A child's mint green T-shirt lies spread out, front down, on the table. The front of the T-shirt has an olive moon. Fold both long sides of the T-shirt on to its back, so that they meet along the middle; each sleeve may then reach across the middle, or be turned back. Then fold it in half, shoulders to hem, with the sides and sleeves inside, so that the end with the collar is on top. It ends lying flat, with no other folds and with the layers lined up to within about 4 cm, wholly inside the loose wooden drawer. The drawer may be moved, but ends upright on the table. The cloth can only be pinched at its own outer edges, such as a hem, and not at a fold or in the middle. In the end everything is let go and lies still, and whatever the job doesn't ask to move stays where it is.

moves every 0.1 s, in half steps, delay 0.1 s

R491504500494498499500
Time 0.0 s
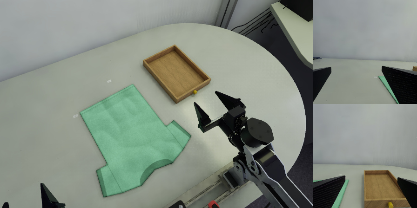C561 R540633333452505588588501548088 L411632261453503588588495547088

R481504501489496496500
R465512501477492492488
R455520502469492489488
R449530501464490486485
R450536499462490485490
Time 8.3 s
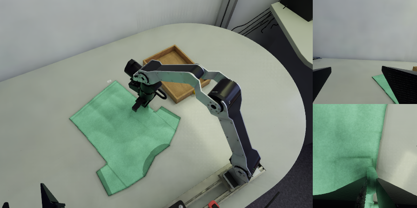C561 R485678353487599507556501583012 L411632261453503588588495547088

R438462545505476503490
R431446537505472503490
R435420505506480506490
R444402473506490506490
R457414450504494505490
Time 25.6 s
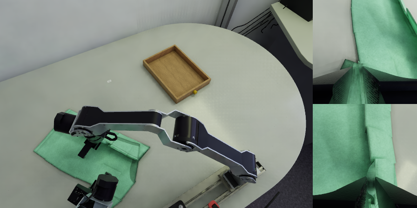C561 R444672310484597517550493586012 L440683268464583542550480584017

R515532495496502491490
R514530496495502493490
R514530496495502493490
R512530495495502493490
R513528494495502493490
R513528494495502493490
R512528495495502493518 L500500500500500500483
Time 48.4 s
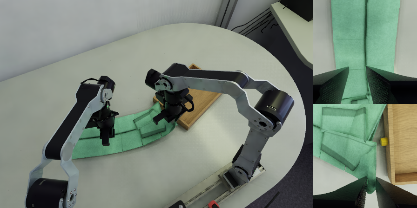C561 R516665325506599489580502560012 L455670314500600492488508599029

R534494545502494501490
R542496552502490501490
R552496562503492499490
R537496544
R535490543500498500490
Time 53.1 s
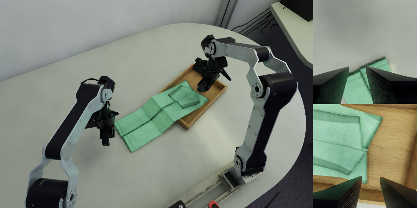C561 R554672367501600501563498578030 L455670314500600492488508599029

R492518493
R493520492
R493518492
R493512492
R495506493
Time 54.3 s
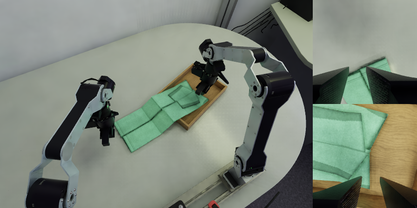C561 R553676366500600501563499577030 L455670314500600492488508599029

hold
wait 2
R499504497501500503496
R499508493
R501510489
R501510489498498499494
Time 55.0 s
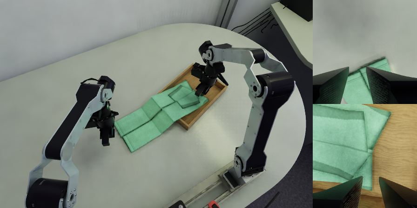C561 R552678365499600500563500577027 L455670314500600492488508599029

R502510492501498498495
R501508494
R501510494
R501512498
R500514500
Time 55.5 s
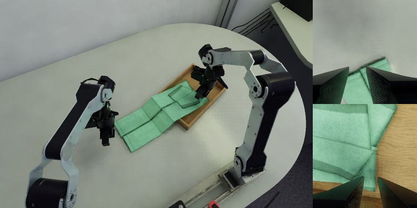C561 R552680363499600501563500578022 L455670314500600492488508599029

R502514501
R503516499
R503516499
R500500500
R500500500500500500500
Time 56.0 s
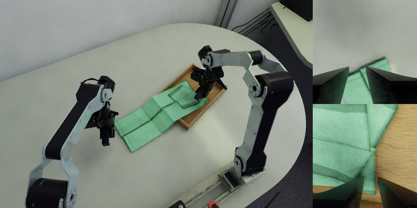C561 R552682364499600502563499578022 L455670314500600492488508599029

hold
hold
hold
R500502500500500500477
R500502500500500500477
R501502498500500500487
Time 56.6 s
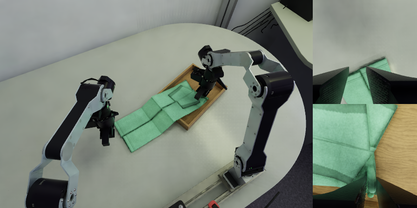C561 R552681364499600502563499578013 L455670314500600492488508599029

R501502498500500500487
R501502498500500500487
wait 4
R506482506497500494490
R512462511493500489490
R528428532495502481490
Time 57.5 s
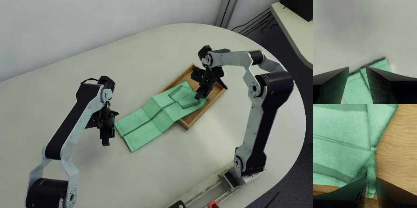C561 R553680363502600499563500578013 L455670314500600492488508599029

R538402554501502478490
R547390566507502479490
R553390572511502481490
R558392572514500480490
R558398572514500480490
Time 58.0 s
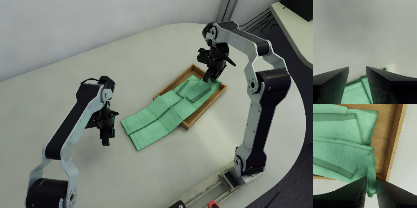C561 R564659373520598497563489577013 L455670314500600492488508599029

R555420568515498486490
R553442565516496488490
R553456556514498487490
R534468538512498491490
R536472541512496491490
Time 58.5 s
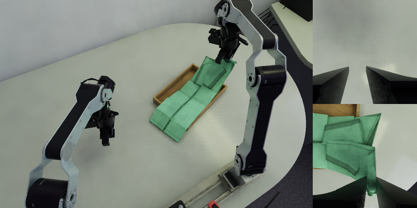C561 R576645386532595506560475576012 L455670314500600492488508599029

R546472549513494489490
R559470559516496488490
R542476543512498491490
R541474544512496491490
R547472550516494488490
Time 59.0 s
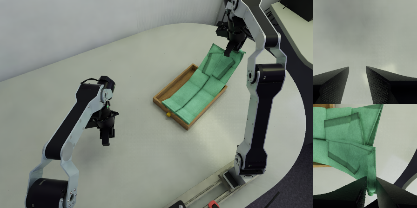C561 R586642395538591514555465576012 L455670314500600492488508599029

R557468558519496488490
R539476536511498493490
R529478530510498494490
R531478531509496492490
R511478509508498493490
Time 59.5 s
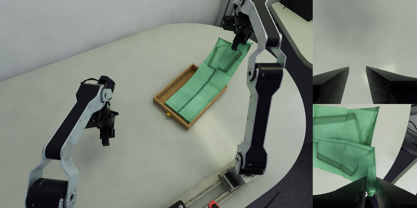C561 R595638405544587523548455575012 L455670314500600492488508599029

R492480482506502497490
R468480454
R456476445
R454476439501500498490
R455480438
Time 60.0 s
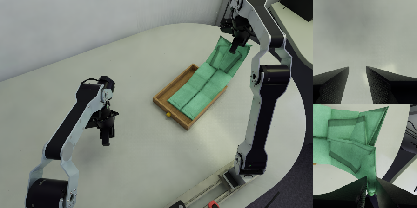C561 R592637400546585524548453574012 L455670314500600492488508599029

R455480438502502497490
R453480437
R471482463
R472484461
R466484451503502499490
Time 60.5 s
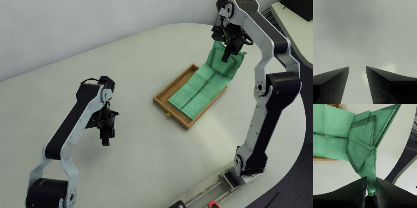C561 R581635386547585524549453573012 L455670314500600492488508599029

R452484438501502498490
R471484463
R470488464
R461490455
R448492443500500500490
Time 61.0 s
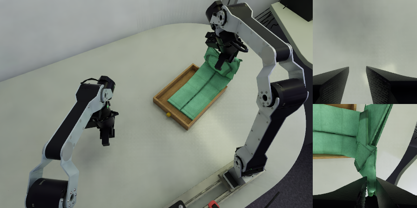C561 R574634376549584523550452572012 L455670314500600492488508599029

R448494443
R448500445501500498490
R447504447
R445512450501500498490
R447518451
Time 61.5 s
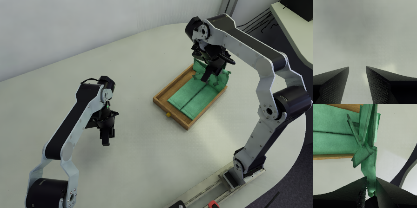C561 R561635363549584521552452571012 L455670314500600492488508599029

R449522452499500497490
R451528456
R452536463501502498490
R454540467501504498490
R456548473507502492490
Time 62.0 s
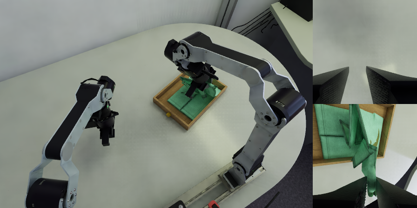C561 R548643351551584520554450568012 L455670314500600492488508599029

R456554477511502488490
R466546483509500489490
R471544490511500485490
R473540494516502484490
R473536494513500485490
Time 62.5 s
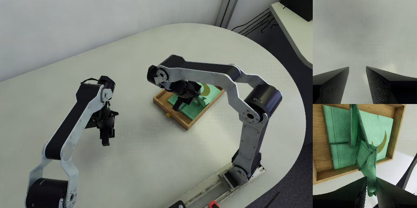C561 R539654347560576526551439560012 L455670314500600492488508599029

R482534495512498486490
R489528496510500490490
R491522495508500491490
R492516498508500493490
R494514499507498495490
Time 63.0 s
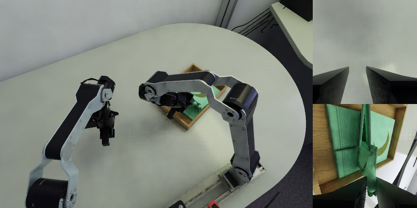C561 R536662345567567532545429554012 L455670314500600492488508599030

R495508501
R495508501504500498490
R493508501506500497490
R491510500506500497490
R493508501
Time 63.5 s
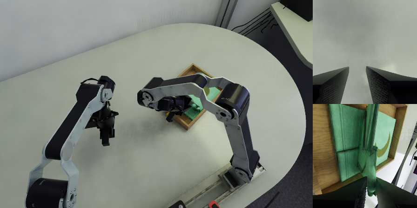C561 R536665344570563534543425551012 L455670314500600492488508599030

R495502501
R496498502
R496496502
R496496502
R495496504
R495496504
R495496504
R496498502
R496498502
hold
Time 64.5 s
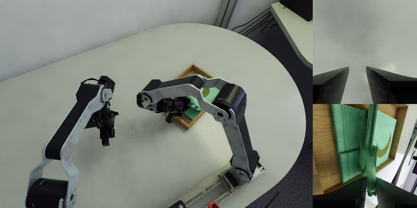C561 R535666344570562535542425550012 L455670314500600492488508599030

hold
hold
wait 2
R499502497501500498514
R498504496501500498510
R490510490498500499507
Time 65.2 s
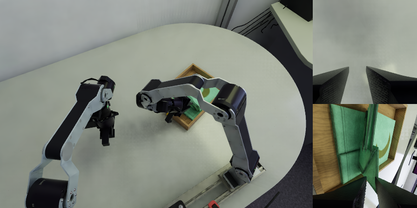C561 R535666344570562536542424549018 L455670314500600492488508599030

R483516481
R476510473492500507500
R472504468486498513500
R474476473480498519512
R473454478478500522512
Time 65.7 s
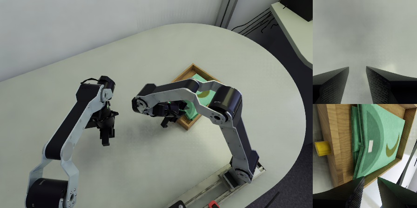C561 R530668339567568531546430554024 L455670314500600492488508599030

R478446485483500522513
R484452488484500521507
R494472494490502510500
R498488499
hold
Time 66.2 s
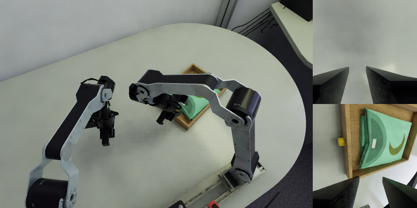C561 R525659336556580522555444562039 L455670314500600492488508599030

R503502499
hold
hold
hold
hold
hold
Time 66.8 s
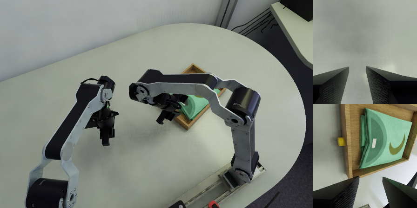C561 R525659335556580522555444562039 L455670314500600492488508599030

hold
hold
hold
hold
hold
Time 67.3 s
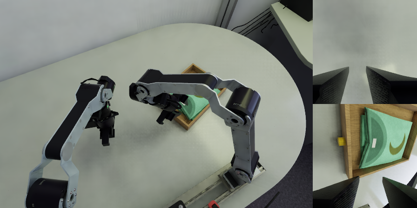C561 R525659335556580521555445562039 L455670314500600492488508599030

hold
hold
hold
hold
hold
